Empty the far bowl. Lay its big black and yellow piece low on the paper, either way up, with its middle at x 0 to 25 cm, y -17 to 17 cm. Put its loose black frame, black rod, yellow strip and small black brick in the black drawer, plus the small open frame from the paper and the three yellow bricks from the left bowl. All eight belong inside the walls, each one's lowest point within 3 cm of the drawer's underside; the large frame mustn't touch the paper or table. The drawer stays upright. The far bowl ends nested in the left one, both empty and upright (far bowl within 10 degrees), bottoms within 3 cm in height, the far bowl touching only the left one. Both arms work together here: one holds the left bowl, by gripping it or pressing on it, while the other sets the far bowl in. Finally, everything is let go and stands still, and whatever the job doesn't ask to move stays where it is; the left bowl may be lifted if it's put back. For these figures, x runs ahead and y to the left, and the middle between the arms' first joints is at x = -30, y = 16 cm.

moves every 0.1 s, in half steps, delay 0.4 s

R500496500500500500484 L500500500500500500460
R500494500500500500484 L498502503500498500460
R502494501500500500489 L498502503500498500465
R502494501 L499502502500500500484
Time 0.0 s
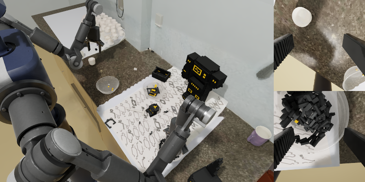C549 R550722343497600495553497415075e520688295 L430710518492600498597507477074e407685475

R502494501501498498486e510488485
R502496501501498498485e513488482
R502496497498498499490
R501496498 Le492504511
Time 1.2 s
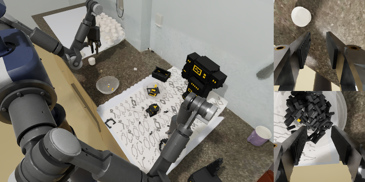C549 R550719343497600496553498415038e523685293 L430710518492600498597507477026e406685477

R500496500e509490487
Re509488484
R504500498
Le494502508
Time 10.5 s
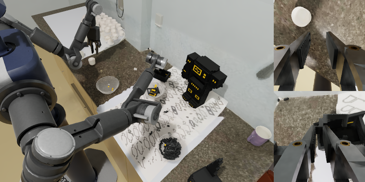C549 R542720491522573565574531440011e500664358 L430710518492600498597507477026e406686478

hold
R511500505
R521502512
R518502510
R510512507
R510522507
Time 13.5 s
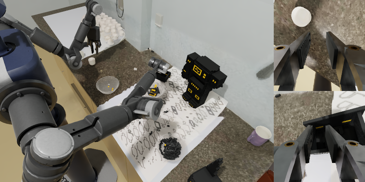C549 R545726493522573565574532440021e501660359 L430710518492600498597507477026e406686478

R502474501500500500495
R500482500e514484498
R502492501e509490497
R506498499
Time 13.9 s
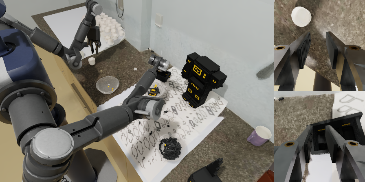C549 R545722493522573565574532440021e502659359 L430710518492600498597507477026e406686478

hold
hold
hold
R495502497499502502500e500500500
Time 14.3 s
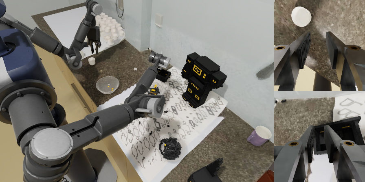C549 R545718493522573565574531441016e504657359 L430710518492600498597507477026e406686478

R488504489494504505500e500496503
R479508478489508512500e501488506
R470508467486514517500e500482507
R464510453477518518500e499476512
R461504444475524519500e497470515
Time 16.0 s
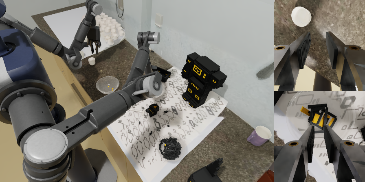C549 R528716449520598504511502401016e503642365 L430710518492600498597507477026e406686478

hold
hold
R513538502e497512498
R535610502e487532501
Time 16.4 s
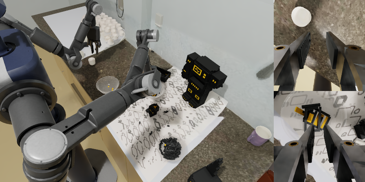C549 R527715447521598501508500400016e502641366 L430710518492600498597507477026e406686478

R533628494e486536500
R508570489e494520498
R497516493
hold
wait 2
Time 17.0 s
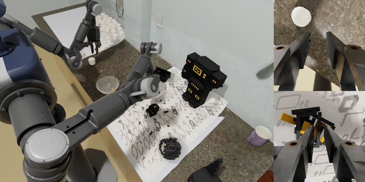C549 R533733446521598501508499400016e499645366 L430710518492600498597507477026e406686478

R500506500
R500514500
R500514500
R500512500
R500508500
R500506500
hold
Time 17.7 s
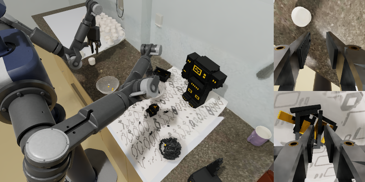C549 R533735447521598501508500400016e499645366 L430710518492600498597507477026e406686478

hold
R500500500500500500495
R500500500500500500495
R500500500500500500495
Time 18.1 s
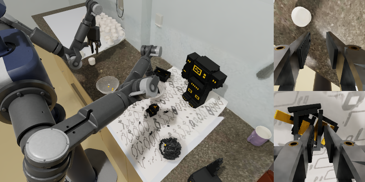C549 R533737447521598501508499400016e498645367 L430710518492600498597507477026e406686478

R500500500500500500495
R500500500500500500495
R500500500500500500495
hold
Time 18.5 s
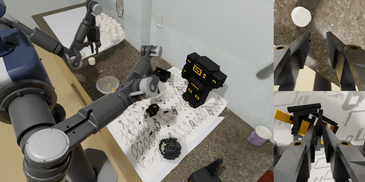C549 R533737447521598501508499400011e498645367 L430710518492600498597507477026e406686478

hold
R500500500500500500507
R500488500
R500476500
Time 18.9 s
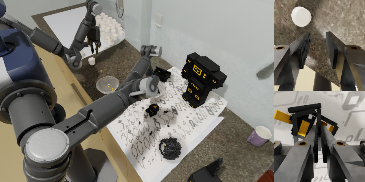C549 R533737447521598501508499400005e498645367 L430710518492600498597507477026e406686478

R500484500
R502482501
R502476501
R502482501
R502482501
R502476501
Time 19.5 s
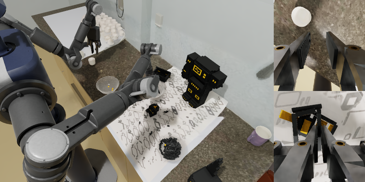C549 R532733447520598501508499400005e499645367 L430710518492600498597507477026e406686478

R502482501
R502482501
R500474500
R502482501
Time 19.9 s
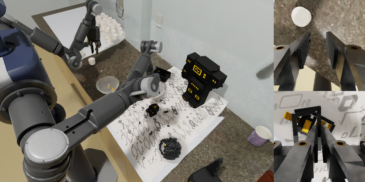C549 R533729447520598501508499400005e500644366 L430710518492600498597507477026e406686478

R502482501
R500474500
R502482501
R502482501
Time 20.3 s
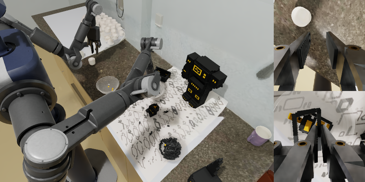C549 R533725447521598501508500400005e501642366 L430710518492600498597507477026e406686478

R500474500
R502482501
R502494501
hold
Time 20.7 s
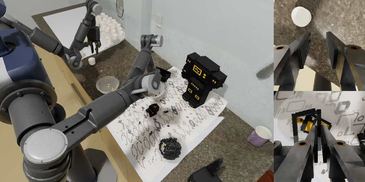C549 R533721447521598501508499400005e501641366 L430710518492600498597507477026e406686478

hold
hold
R502500501e501502498
R502502504501496498500e502504497
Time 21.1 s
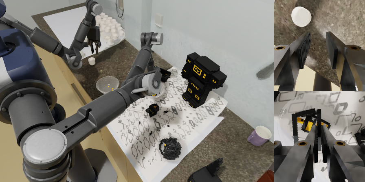C549 R533719447521598501508499400005e502640366 L430710518492600498597507477026e406686478

R501502508501490498500e505504496
R506502512501484498500e502504497
R507504515501480498500e505506496
R509506516502476497500e506506495
R511506520502474497500e507508493
R514506522503470495500e503508495
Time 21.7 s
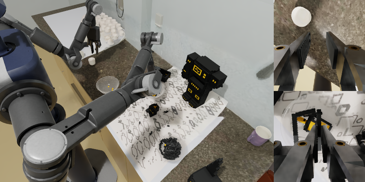C549 R533718448521598503514500401005e502640366 L430710518492600498597507477026e406686478

R511504527503466495500e507508493
R515504527503462492500e505506496
R515504530502460490500e505508493
R517504531502458490500e505508493
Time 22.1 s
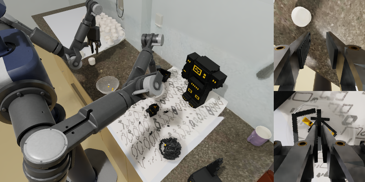C549 R535719453523597509533501406005e503641365 L430710518492600498597507477026e406686478

R514504532502458490500e506510492
R514504532502456487500e508512491
R515502535501454484500e508512491
R515500535503454482500e510512490
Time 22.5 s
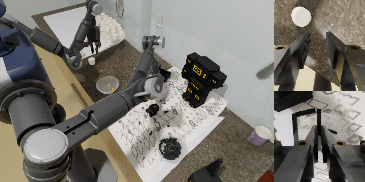C549 R539720459525595519560500420005e504643364 L430710518492600498597507477026e406686478

R513498534503452482500e511514488
R516498533502452480500e511512488
R514496532502454477500e508512489
R514496532500456476500e507512490
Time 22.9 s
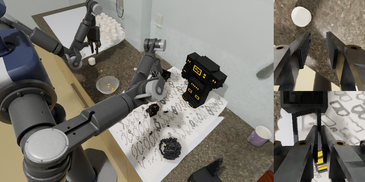C549 R542720467527592529584493446005e505645362 L430710518492600498597507477026e406686478

R512494532502456477500e507512490
R510492531503456475500e509514487
R512494528501458474500e508512489
R512494525499460473500e506510492
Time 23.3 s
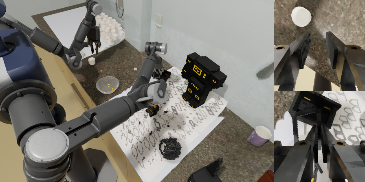C549 R545718475529587541595478480005e507647360 L430710518492600498597507477026e406686478

R510490524499462473500e507510490
R508490523499464473500e507510490
R507490522501466474500e507510490
R505490521501468474500e507510490
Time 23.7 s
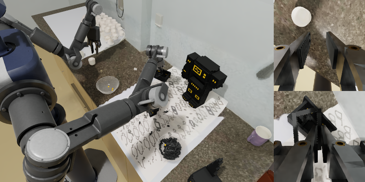C549 R547716482530580552590459513005e509650358 L430710518492600498597507477026e406686478

R507492517500472476500e503510492
R506490516500474476500e502508494
R504492515500478478500e505506493
R504492512499480480500e503506495
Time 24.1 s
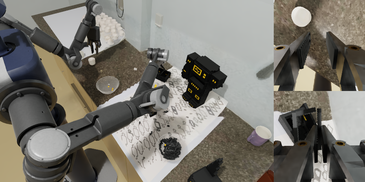C549 R549714488530574560572441536005e510652356 L430710518492600498597507477026e406686478

R503494509500482483500e503506495
R501494508500486486500e503506495
R504496505499490487500e502504497
R501496506500492493500e501502498
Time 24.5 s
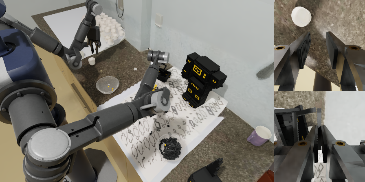C549 R550711492531568566552430548005e511653354 L430710518492600498597507477026e406686478

Re501502498
Re501500498
hold
hold
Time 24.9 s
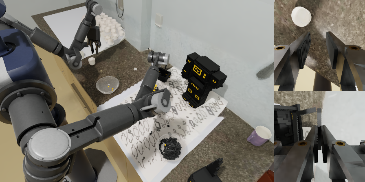C549 R550710494531565569539425553005e511654354 L430710518492600498597507477026e406686478

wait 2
R499508502e492512501
R498526503e475536504
R498548499e464552506
R495546497e469544503
R494526498e486522500
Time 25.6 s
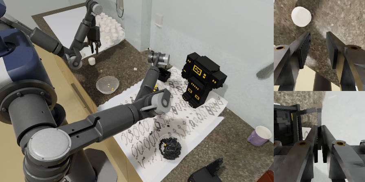C549 R551710494530565570538425553005e511655353 L430710518492600498597507477026e406686478

R496508499
hold
hold
hold
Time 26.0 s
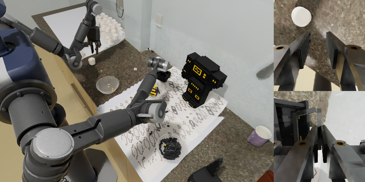C549 R551718493530565570538425554005e506663354 L430710518492600498597507477026e406686478

R501512498
R501524498
R500520497
R498520499
R500526500
R498520499
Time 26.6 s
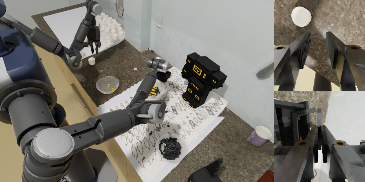C549 R551719494530565570538424553005e505663354 L430710518492600498597507477026e406686478

R498520499
R500526500
R498520499
R498514499
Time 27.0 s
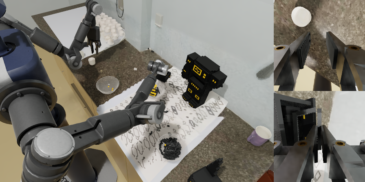C549 R551723493531565570538425554005e504664355 L430710518492600498597507477026e406686478

R500514500
R500510500498500499514
R499504502498500499510
R497500500500500500507
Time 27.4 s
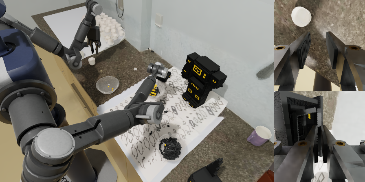C549 R551727493531565570538425554005e503665355 L430710518492600498597507477026e406686478

hold
hold
hold
R496490495
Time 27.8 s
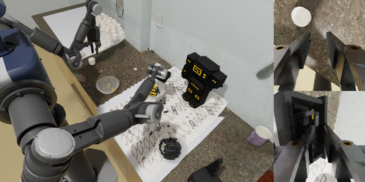C549 R550729493531565569538425554014e502665356 L430710518492600498597507477026e406686478

R495482489
R499476492
R501474496e520490489
R502482501e516488494
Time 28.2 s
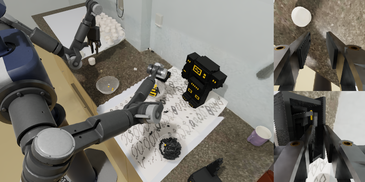C549 R550728493531565570538425554014e503665355 L430710518492600498597507477026e406686478

R504480501500498497518
R502474501501500498518
R502484501500500500512
R500482500500500500519
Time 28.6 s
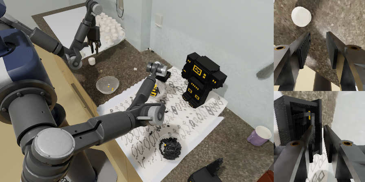C549 R550724492531565569539425554014e505666353 L430710518492600498597507477026e406686478

R500474500500500500518
R500482500500500500512
R502482501501500498519
R502476501501500498518
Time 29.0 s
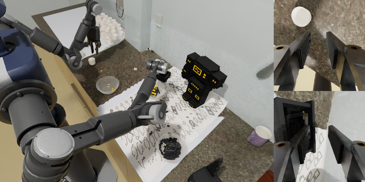C549 R550720492531565570538425554033e507664352 L430710518492600498597507477026e406686478

R502484501500500500512
R500494500
hold
hold
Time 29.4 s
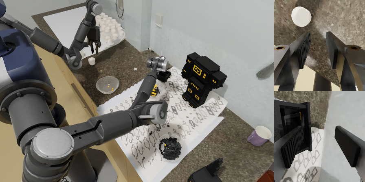C549 R550716492531565570538424553057e507663352 L430710518492600498597507477026e406686478

hold
R501502498500502503500e500500500
R497506493500506507500e500498500
R496508485495510514500e500496503
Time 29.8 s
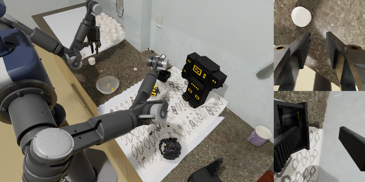C549 R550715492531565570538424554063e508663352 L430710518492600498597507477026e406686478

R493510478493516520500e499492504
R493512471494522525500e502492504
R488514465492526529500e501492506
R487514459491532530500e500488507
R483512454490536532500e500486507
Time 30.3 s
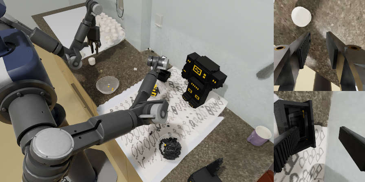C549 R549717488529570565550431552063e508662352 L430710518492600498597507477026e406686478

R481508447489538534500e500486507
R478504444487542532500e500486507
R476504440485544531500e499484509
R473500437485544529500e500486507
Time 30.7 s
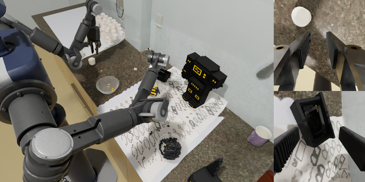C549 R546721480526580555573447542063e508660354 L430710518492600498597507477026e406686478

R474494436486546527500e501486506
R475490438486546524500e501486506
R476488440484544520500e500486507
R474486446486540517500e500488507
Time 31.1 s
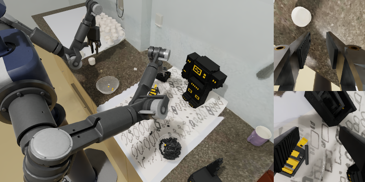C549 R541723466520591537594472518063e508657356 L430710518492600498597507477026e406686478

R477486450488536514500e500492503
R480486455488530511500e500492503
R484488464490524508500e499492504
R486488475494518505500e500494503
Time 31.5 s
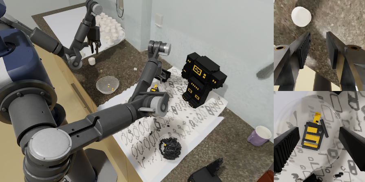C549 R536721452514597520598489485063e508654357 L430710518492600498597507477026e406686478

R493494485496510502500e502496501
R499498494e499498502
hold
hold
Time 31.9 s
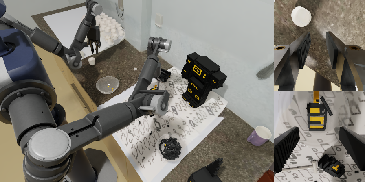C549 R531719443510599509593494464063e508652358 L430710518492600498597507477026e406686478

hold
hold
R503522509e494500505
R510574524500500503500e479502517
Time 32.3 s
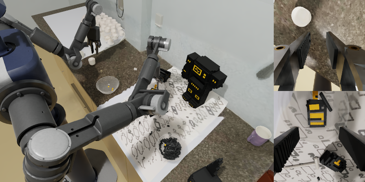C549 R531718442509599508592494462063e508652358 L430710518492600498597507477026e406686478

R510612524e468506522
R500596510e473508518
R494544501e487504508
R496510499
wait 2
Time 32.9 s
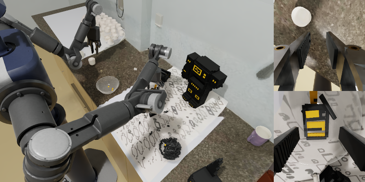C549 R533733446509599508592495462063e504652361 L430710518492600498597507477026e406686478

hold
R500508503
R502514504
R500516503
R499514502
R499508502
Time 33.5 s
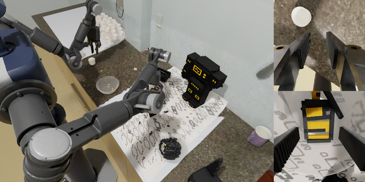C549 R533737446508599508592495462063e503653362 L430710518492600498597507477026e406686478

R500506500
R500504500
hold
R500500500498500499495
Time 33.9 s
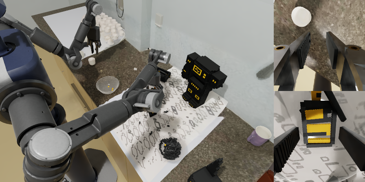C549 R533740446508599508592495462063e502652362 L430710518492600498597507477026e406686478

R500500500498500499495
R499498502500500500494
R500500500500500500494
R500500500500500500494
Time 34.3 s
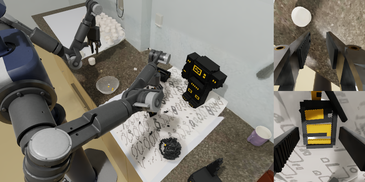C549 R533740446508599507592495462063e502652363 L430710518492600498597507477026e406686478

R500500500500500500494
R500500500500500500494
R500500500500500500495
R500500500500500500495
